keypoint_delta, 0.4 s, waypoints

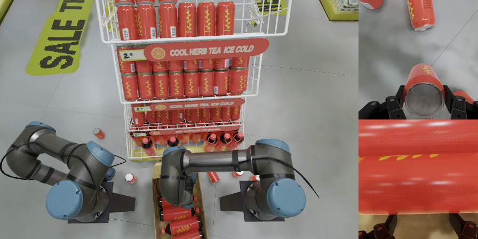R -29 1543 102, 3 94 -33, -99 0 -10, 87. L -530 1414 232, -1 100 0, 86 0 50, 64. Camera 1564, 0 91 42, 100 0 0

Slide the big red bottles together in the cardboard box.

R505501466500499501500499501 L500500500483500490517500510
